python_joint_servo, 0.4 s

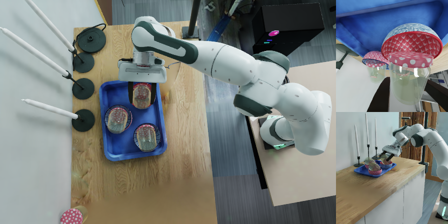R joints -23 45 -21 -70 67 77 91, 657 -203 116, 20 87 -46, -98 16 -14, 77. Camera 577 32 1020, -3 -18 -98, -99 14 0
arm.servo_j([-0.399, 0.780, -0.359, -1.214, 1.171, 1.337, 1.583])
arm.gripper.move(0.077)

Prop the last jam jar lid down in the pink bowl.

arm.servo_j([-0.400, 0.803, -0.353, -1.218, 1.168, 1.358, 1.558])
arm.gripper.move(0.035)
